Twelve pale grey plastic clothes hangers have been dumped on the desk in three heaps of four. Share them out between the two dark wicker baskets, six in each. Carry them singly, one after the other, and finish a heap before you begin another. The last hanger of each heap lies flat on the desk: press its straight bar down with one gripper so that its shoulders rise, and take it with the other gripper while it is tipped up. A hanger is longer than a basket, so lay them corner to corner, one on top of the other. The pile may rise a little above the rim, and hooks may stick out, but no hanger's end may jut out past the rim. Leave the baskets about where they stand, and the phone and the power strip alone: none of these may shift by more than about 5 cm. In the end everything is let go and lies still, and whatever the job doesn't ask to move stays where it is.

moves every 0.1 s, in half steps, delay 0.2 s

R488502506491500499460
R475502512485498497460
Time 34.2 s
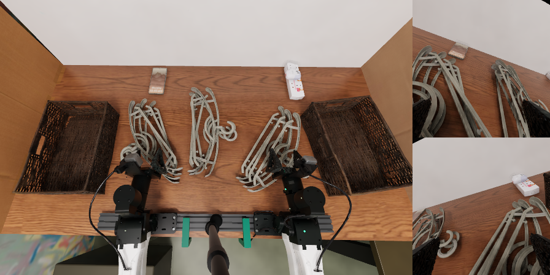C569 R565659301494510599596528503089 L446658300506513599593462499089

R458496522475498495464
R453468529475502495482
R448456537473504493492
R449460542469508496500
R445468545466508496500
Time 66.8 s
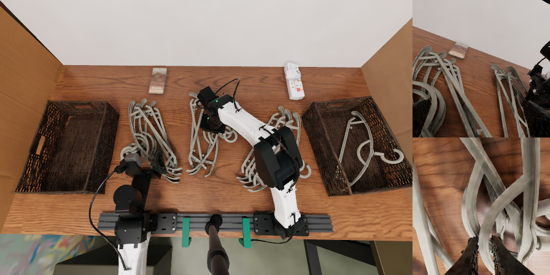C569 R501691330485599506597516481011 L446658300506513599593462499089

R488380521512500508490
R491390516512500508490
R490400518513500509490
R492428512510500507490
R493444510510500507490
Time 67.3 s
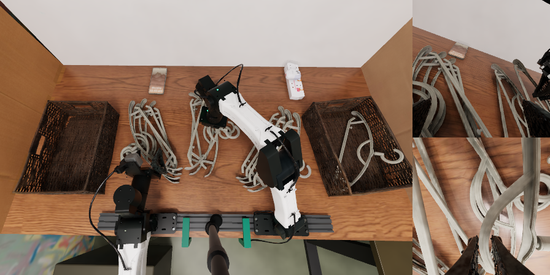C569 R500677331485599506597516481011 L446658300506513599593462499089

R494456508508500506490
R495460507508500506490
R495460507508500506490
R495462507508500506490
R495464507508500506490
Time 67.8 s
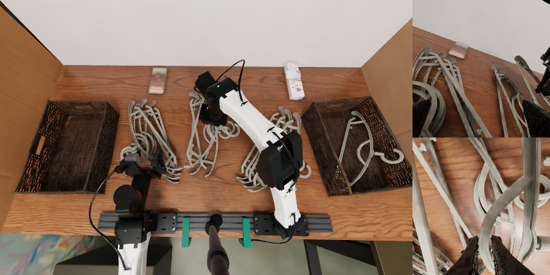C569 R500675332485599507597516481011 L446658300506513599593462499089

R498470503507500505490
R499472502505500503490
R499478502
R499486502
hold
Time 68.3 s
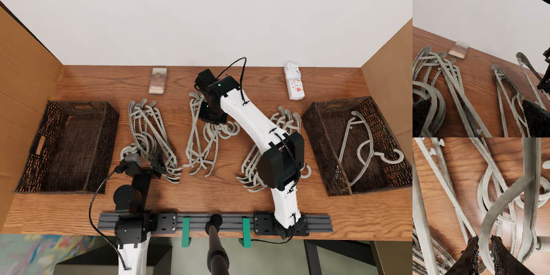C569 R499671332483598509597518481011 L446658300506513599593462499089

hold
R500504500
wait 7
R521496498498500496490
R544488496496502492490
R568478496496502488490
R583466499499502487490
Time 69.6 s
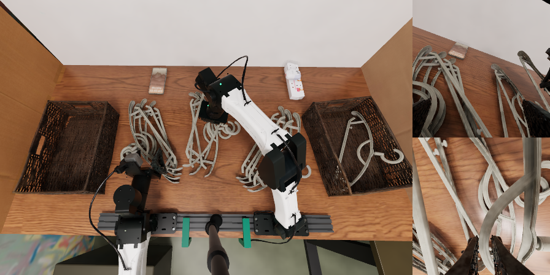C569 R500670331484598508597518481011 L446658300506513599593462499089

R589460505502502487490
R594462504503502485490
R595468503503500482490
R600472499501500481490
R580480500501498484490
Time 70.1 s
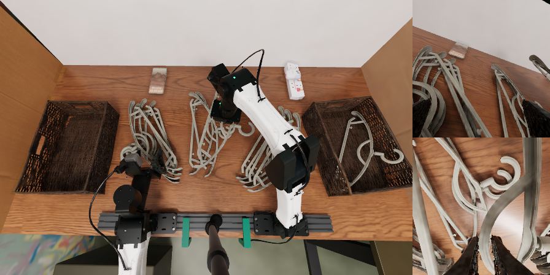C569 R515664329491600503597509477011 L446658300506513599593462499089

R583484496500498483490
R589488491498498479490
R603488488496500478490
R586492491498500482490
R587494487499498480490
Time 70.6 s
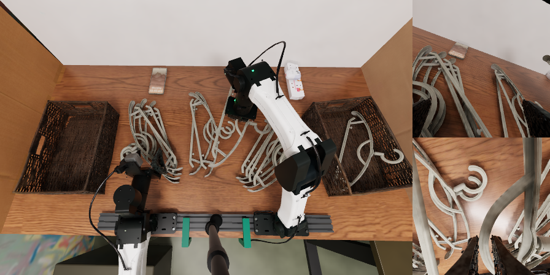C569 R529659328500600503597501475011 L446658300506513599593462499089

R590496482496498478490
R604494480494500477490
R588496485496500481490
R589496484496498481490
R592496479496498478490
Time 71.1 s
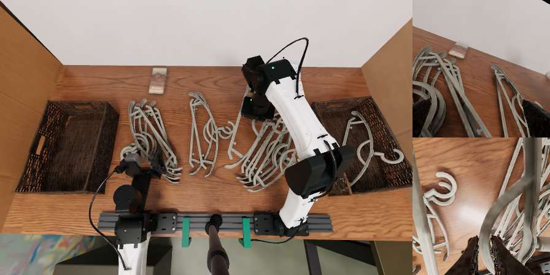C569 R544655326508600502596493473011 L446658300506513599593462499089

R605496478494500477490
R587498483495498479490
R589498481495498479490
R592500476495498479490
R606498474496500478490
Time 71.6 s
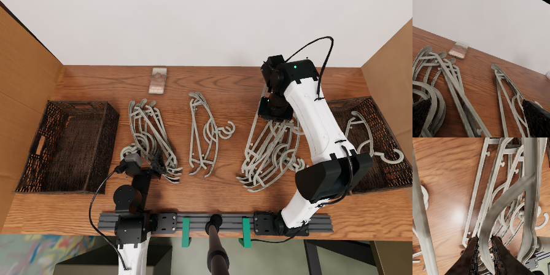C569 R558653324517599502595485472011 L446658300506513599593462499089

R586498477495498479490
R585498483496496481490
R589500484495496479490
R606500481495500479490
R586500484495498482490
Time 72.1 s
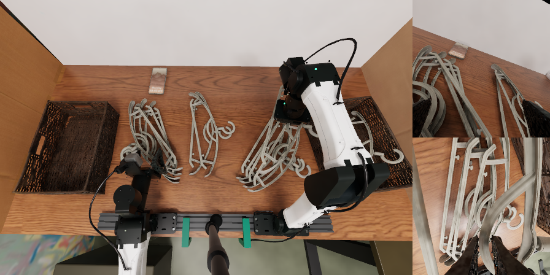C569 R573651321525597501592477470011 L446658300506513599593462499089

R585500483495498482490
R587500483496496481490
R602498478495498479490
R584498480494498481490
R584500480493498483490
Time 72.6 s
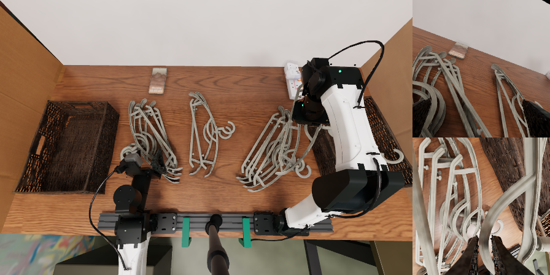C569 R589649319532595502590470467011 L446658300506513599593462499089

R587500483494498484490
R602498478494498481490
R581498478493498483490
R579498477491496484490
R586498482493498485490
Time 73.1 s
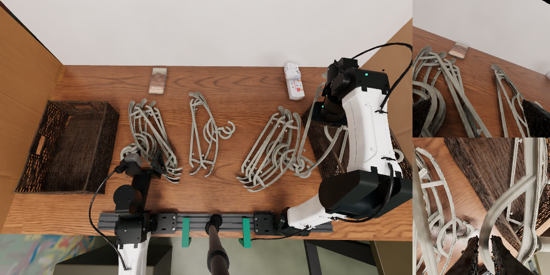C569 R604647317539592502587464465011 L446658300506513599593462499089

R601496480491500484490
R581498481492498487490
R580494490493496485490
R587492494493498485490
R602490493493500485490
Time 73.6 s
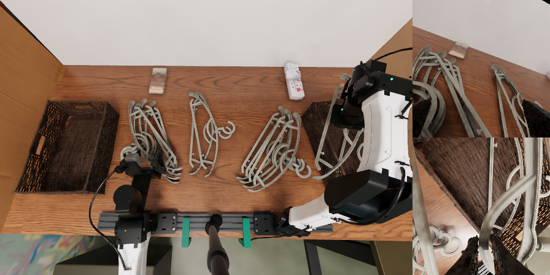C569 R617646315544590502584460465011 L446658300506513599593462499089

R584500495491500489490
R583510496488498489490
R589510498490498490490
R604506497490500490490
R584508495488500492490
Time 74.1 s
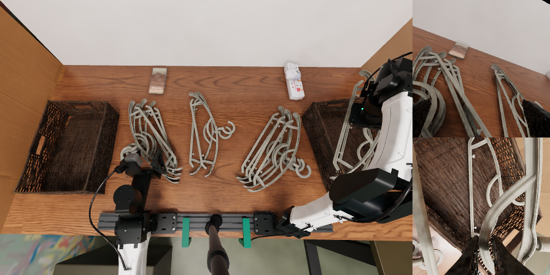C569 R632641315549587503581455463011 L446658300506513599593462499089

R582508498488500492490
R588506500488500492490
R603506498488502492490
R583514492486502495490
R573518492485500497490
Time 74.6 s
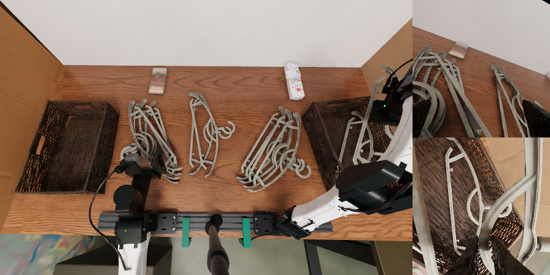C569 R648638316554584503578452461011 L446658300506513599593462499089

R568518493484500499490
R572518494487502498490
R566522492487502498490
R556526493488502499490
R537532489487502501490
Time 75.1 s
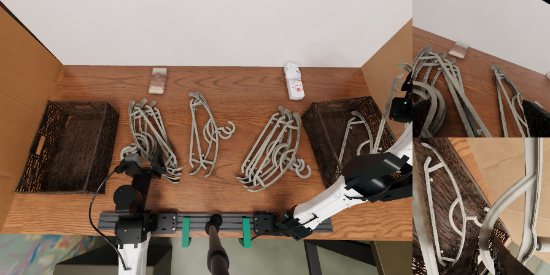C569 R660636316556583501577449461011 L446658300506513599593462499089

R525540485489502502490
R517546485488502504490
R514548480488502504490
R512534479490502500490
R509524477493502500490
